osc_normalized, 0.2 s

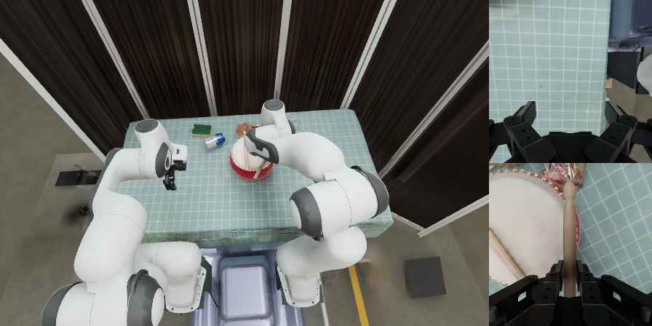R 470 -145 217, 0 0 -100, -50 -86 0, 15. L 321 253 297, -4 0 -100, -100 -1 4, 85. Camera -151 -34 1202, 51 0 -86, -4 -100 -2

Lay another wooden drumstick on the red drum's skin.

[0.164, 0.058, 0.000, -0.001, 0.005, 0.226, 1.00, 0.000, 0.000, 0.000, 0.000, 0.000, 0.000, -1.00]
